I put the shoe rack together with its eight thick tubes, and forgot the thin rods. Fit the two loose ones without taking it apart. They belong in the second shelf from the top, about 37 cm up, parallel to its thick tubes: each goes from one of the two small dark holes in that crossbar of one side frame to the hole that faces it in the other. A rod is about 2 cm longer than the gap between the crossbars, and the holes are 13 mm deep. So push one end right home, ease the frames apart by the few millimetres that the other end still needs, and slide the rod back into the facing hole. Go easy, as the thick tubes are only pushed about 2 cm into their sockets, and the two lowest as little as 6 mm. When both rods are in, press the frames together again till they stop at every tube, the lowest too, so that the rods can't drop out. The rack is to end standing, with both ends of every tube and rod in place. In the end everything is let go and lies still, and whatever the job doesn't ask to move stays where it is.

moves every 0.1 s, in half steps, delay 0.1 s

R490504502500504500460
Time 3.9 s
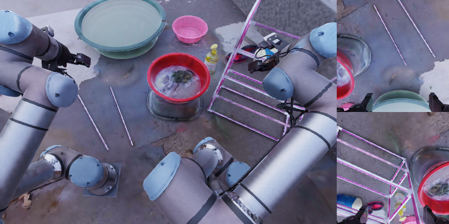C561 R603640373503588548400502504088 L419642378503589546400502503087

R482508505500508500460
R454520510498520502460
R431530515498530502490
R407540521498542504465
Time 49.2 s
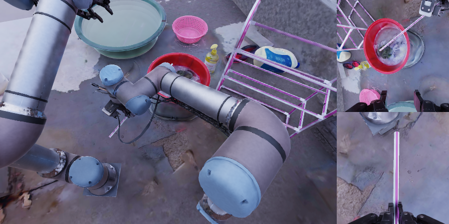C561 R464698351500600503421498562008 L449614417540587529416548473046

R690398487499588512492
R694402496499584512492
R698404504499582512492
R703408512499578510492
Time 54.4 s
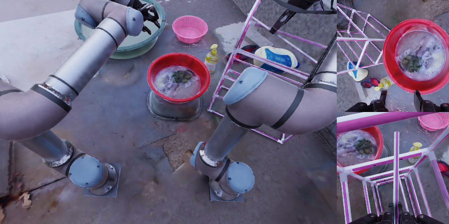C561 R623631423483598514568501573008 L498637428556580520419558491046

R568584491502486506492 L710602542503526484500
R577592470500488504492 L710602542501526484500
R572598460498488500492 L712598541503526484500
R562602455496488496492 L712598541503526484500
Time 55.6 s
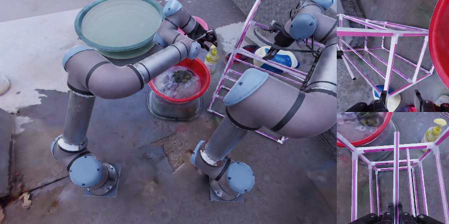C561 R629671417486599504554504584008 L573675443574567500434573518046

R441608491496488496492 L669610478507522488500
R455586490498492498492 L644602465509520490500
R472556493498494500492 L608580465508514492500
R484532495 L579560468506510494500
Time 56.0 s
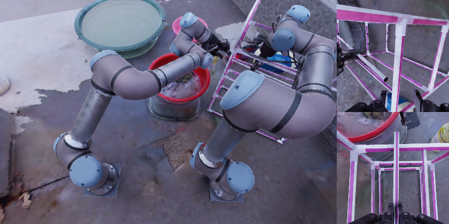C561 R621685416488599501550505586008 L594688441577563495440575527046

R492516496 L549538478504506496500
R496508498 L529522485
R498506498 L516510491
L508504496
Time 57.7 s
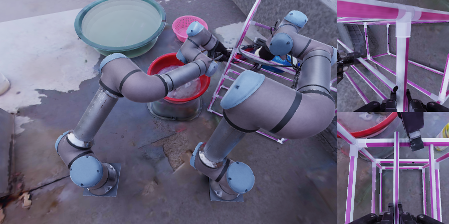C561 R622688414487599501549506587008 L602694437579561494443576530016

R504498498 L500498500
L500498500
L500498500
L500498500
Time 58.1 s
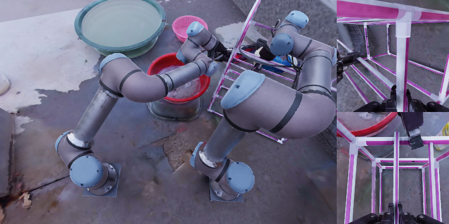C561 R623688414487599501549506587008 L602694437579562494443576530016

R502498500 L498498500
R502500500 L498498500
L500498500
R504500500 L500500500
R504498500 L500500500
R506498500
R506498500
R506498500 L500498500
R506498500 L500498500
R506498500 L500498500
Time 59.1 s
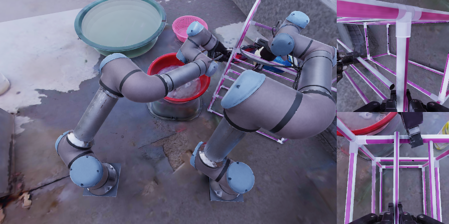C561 R624688414487599500549506587008 L602694437579562494443576530016

L500500500
L500500500
L500500500
hold
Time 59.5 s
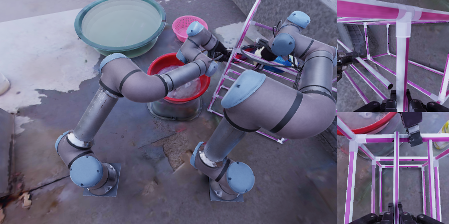C561 R624688413487599501549506587008 L602694437579562494443576530016

L500498500
L500500500
L500500500
R502500498 L500500500
R504502496
R506502494 L500498500
R508504492 L500498500
R507508490
R507508488500498500492
R507510488 L500500500
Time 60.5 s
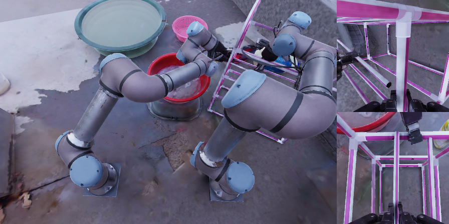C561 R625688413487599501549506587008 L602694437579562494443576530016

R507510488 L500500500
R505512490
R504514492
R502514494 L498500500
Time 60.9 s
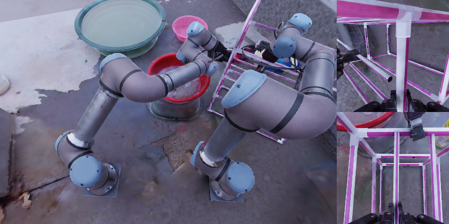C561 R626690412487599500548506587008 L602694437579562494443576530016

R500514496 L498500500
R500514498 L498500498
R500510498 L498500498
R500508498 L500500500
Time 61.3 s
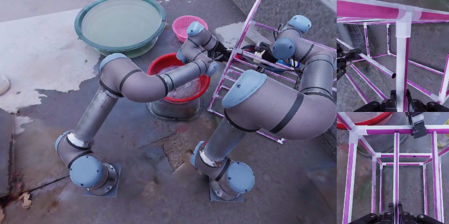C561 R626691411487599501548506587008 L602694437579561494443576530016

R500506498 L500500500
R500504498
hold
hold
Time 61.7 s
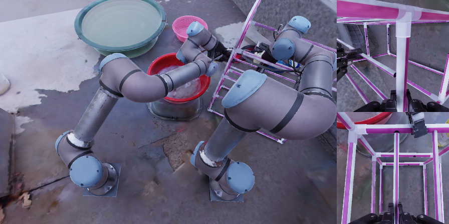C561 R626692411487599501548506587008 L602694437579561494443576530016

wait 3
R498500502
hold
R496500502
R496500504
R494500504
R494500504
R494498504
R494498504
R494498504
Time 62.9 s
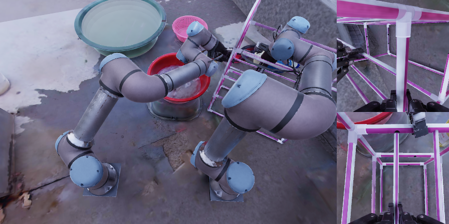C561 R626692411487599500548506587008 L602694437579562494443576530016

R494498504
R496498504
R496498504
R498498504
hold
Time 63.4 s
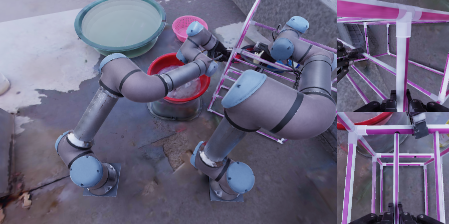C561 R625692412487599500548506587008 L602694438579561494443576530016

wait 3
R502498500
R506498498
R508498496
R508498496
R508498496
R508498496
R506498498
R504498498
hold
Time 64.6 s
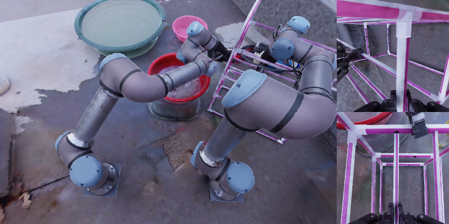C561 R626692411487599500548506587008 L602694437579561494443576530016

hold
hold
hold
hold
R500498502
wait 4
R498502502
R496502502
R496502502
R494502502
R494502502
R494502502
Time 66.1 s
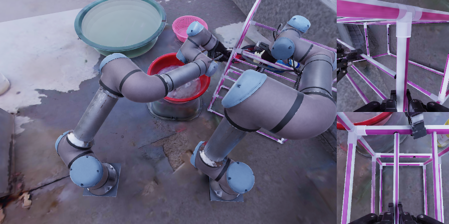C561 R626691412487599501548506587008 L602694437579562494443576530016

R496502502
R496502502
R496502502
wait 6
R498502500
R496502500
R496502502
R494504502
R494504502 L502498496
R494504500 L502498496
R496504500 L502498496
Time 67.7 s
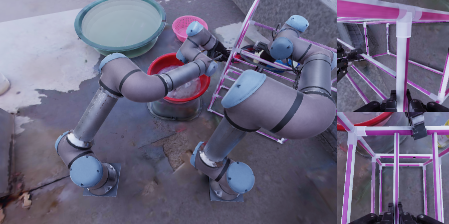C561 R625692412488599500548506587008 L602694438579562494443576530016

R496504500 L504498496
R496504500 L504498494
R496504500 L504498494
R496504500 L504498494
R496504500 L504498494
R496504500 L504498494
R496504500 L504498494
R496504500 L504498494
R496502500 L504498494
R496502500 L504498494
R496502500 L504498494
R500502498 L504498494
R504502496 L504498494
R506502494 L504498494
R510502494 L504498494
R510502494 L504498494
R510502494 L502498496
R508500494 L502498496
R508500496
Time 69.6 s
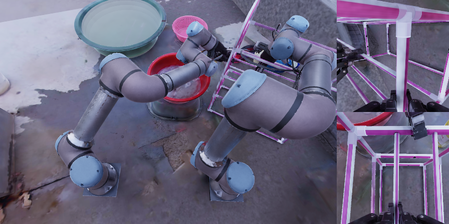C561 R625692412487599500548506587008 L602694438579562494443576530016

R506500496
R504500496
R504500496
R504500496
R504500496
R504500496
R504500498
hold
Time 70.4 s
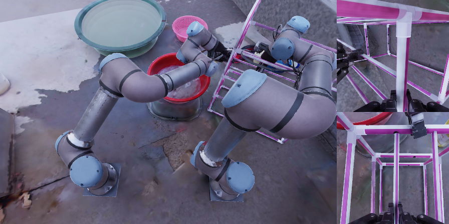C561 R626692412487599500548506587008 L602694437579562494443576530016

hold
hold
hold
hold
R498498500
hold
R496498500
R496498500
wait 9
R500500500
hold
R498500500
hold
R496500502
R496500502
R496500502
hold
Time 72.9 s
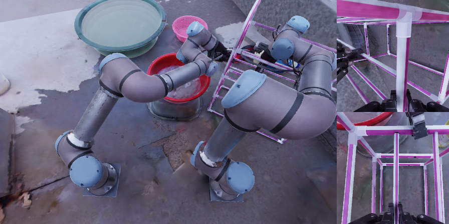C561 R625692411487599500548506587008 L602694437579562494443576530016

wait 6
R500500500
R498500500
R498500502
R496500502
hold
hold
hold
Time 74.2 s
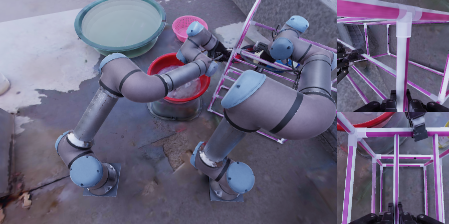C561 R625692412487599500548506587008 L602694437579562494443576530016

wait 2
R500500500500500500530
R500500500500500500530
R500500500500500500530
R502500500500500500530
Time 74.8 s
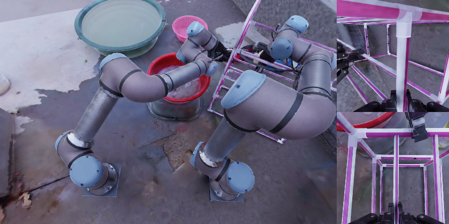C561 R624692412487599500548506587014 L602694437579562494443576530016

R508492500500502502519
R516484497498504502500
R536460496496514506500
R556440493495522510500
